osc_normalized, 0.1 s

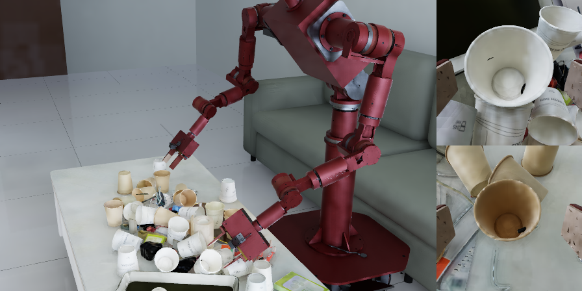R 450 -326 126, 69 6 -72, 9 -100 0, 74. L 483 381 96, 75 -22 -63, 41 -60 69, 74. Camera 964 1673 955, -33 -88 -34, -94 35 0

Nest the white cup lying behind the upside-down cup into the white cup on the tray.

[0.000, 0.000, 0.000, 0.000, 0.000, 0.000, -1.00, 0.024, -0.010, -0.024, 0.000, 0.000, 0.000, -1.00]
